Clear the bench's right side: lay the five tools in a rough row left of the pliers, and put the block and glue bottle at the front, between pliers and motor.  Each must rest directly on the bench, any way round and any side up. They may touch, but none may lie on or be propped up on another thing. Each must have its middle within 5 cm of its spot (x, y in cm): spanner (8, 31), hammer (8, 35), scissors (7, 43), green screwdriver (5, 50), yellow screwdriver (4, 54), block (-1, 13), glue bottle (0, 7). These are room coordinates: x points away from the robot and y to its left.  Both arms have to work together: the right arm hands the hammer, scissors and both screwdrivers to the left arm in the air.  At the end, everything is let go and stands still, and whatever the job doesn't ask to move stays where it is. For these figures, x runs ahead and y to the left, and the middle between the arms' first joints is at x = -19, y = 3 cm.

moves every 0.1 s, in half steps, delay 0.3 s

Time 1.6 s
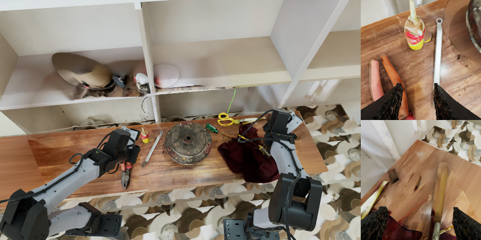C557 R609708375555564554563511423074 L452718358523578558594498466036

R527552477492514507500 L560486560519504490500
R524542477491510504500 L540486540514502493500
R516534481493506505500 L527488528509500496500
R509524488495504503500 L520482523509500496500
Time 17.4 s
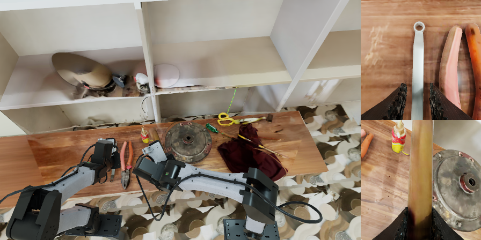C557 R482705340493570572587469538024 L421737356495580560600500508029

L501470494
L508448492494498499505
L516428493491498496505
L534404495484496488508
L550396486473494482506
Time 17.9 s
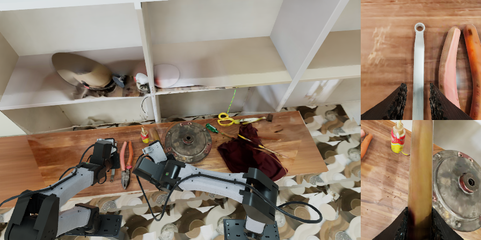C557 R482705340494569572587469538024 L421735355495580560600500508030

L572402479457490474509
L584414473444486467506
L595432468430484462508
L597440460425482461506
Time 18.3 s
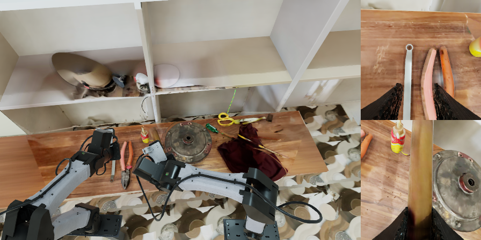C557 R482705340494569572587469538024 L427717359500581559600494508040

L601436459423482459508
L604430457421482458506
L602436453425482461500
L601446449428484466500
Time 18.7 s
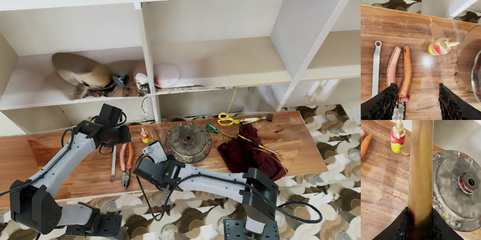C557 R482705340494569572587469538024 L442702363515591539596478516050

L592472442437488478500
L585492447445490488500
L566516449459494499500
L552528458470496508500
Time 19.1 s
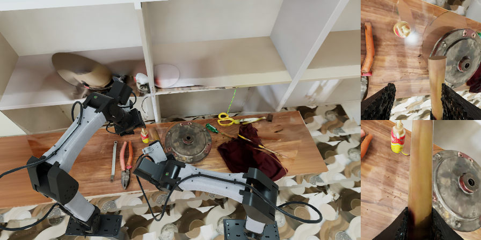C557 R482705340494569572587469538024 L459690365533593517589463528054

L532528466479496510500
L520524476485496511500
L506518483490494510500
L501514486490496510500
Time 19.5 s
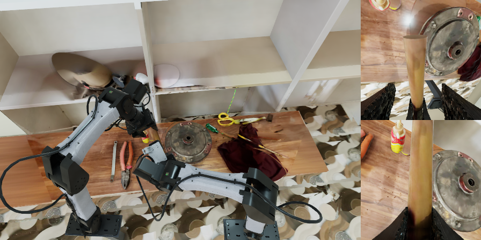C557 R482705340494569572587469538024 L470691361536593504587465534054

L497514487490496510500
L497516487492496510500
L496514489492498510500
L496514489492498510500
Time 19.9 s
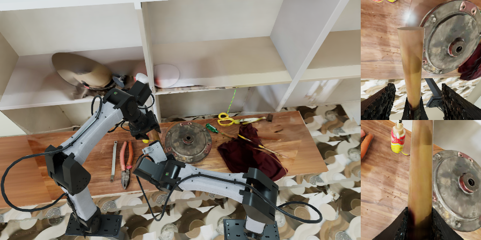C557 R482705340494569572587469538024 L472692360535594502587466535054

L494514489492498510500
L496514489492498510500
L496514489492498510500
L496514489492498510500
L496514489492498510500
L496514489492498510500
L496510491492498508500
L494504490495498505500
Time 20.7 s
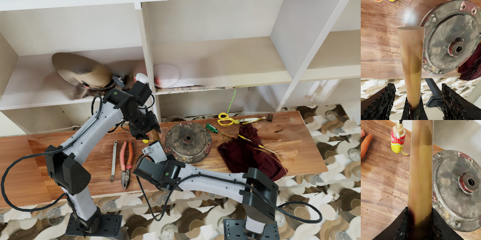C557 R482705340494569572587469538024 L473692359535594502587466535054

L493498494
L495498495
L495496495
L495498495
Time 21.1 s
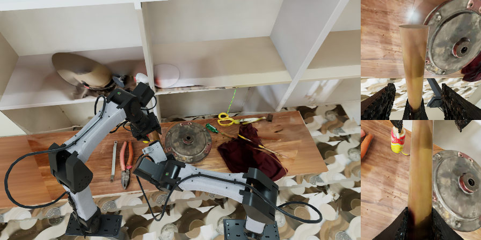C557 R482705340494569572587469538024 L473694359533594500588470537054

L495498495
L495498495
L495498495
L495498495
L495498495
L497496495
L497496497
L498496498
L498496498
L498496500
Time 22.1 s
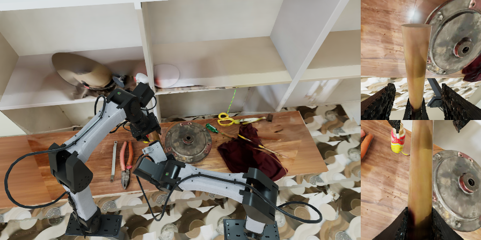C557 R482705340494569572587469538024 L472694358532595499588471537054

L498496500
L498496500
L498496500
L498496500
L498496500
L498496500
L500504498
L505512497
L510530494
L516548491504500501500
L524554493506500499500
L529544500511500494500
L527526508514500491500
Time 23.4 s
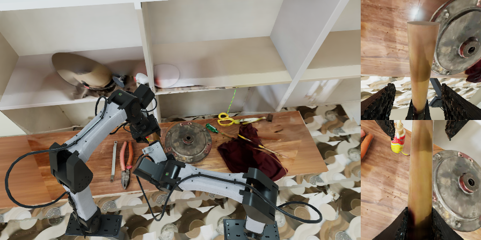C557 R482705340494569572587469538024 L472697357530595496589474538054

L522512511514498491500
L517500514514498491500
L514494511512500492500
L510492508510500494460
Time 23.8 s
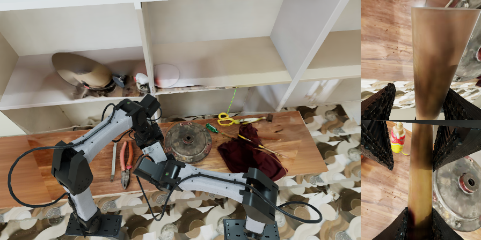C557 R482705340494569572587469538024 L474706354528596494589476538054

L509492506507500495460
L507492504507500495465
R503498503 L503494503507500497477
R503498503 L503494503507500497477
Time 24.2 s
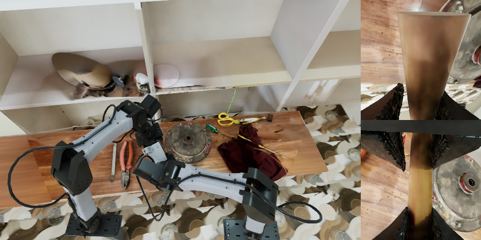C557 R482705340493569572587469538024 L476707355530595497589473537030

R503498503 L503494503507500497477
R503498503 L502494502505500497490
R503498503 L502494502505500497490
R503498503 L502494500
L502494500
L502494500
L502494500
L502494500
L500496500
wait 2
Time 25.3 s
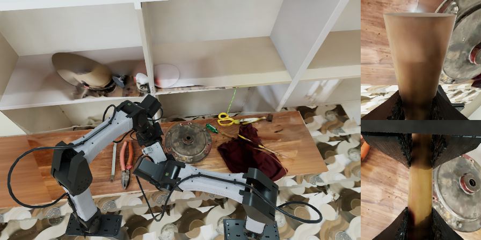C557 R482705340493569572587469538024 L476706356531595498589472537024

hold
hold
hold
hold
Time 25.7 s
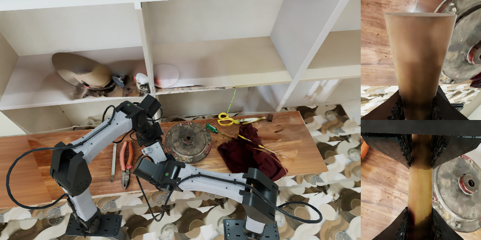C557 R482705340493569572587469538024 L476706356531595499588471537024

R500502498498500500529
R498500498498500500529
R498502498498500500525
R499504496 L506492499
R499508496 L506492499
R499508494494498501500 L508492500
R497508493494498501500 L508492500
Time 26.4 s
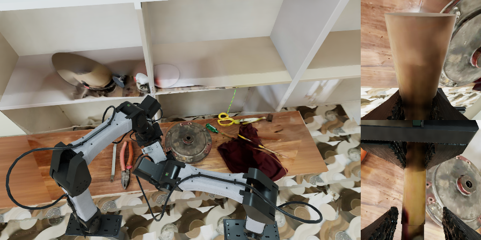C557 R482704341494568573587468537052 L475707356529596500589473537024

R497508493494498501500 L508492500
R497502485494498501500 L508492500
R499494477494498501500 L508492500
R509480469494496501500 L508494502
R517468461494494499500 L505498503
R540460460494488501500 L494504501498502498490
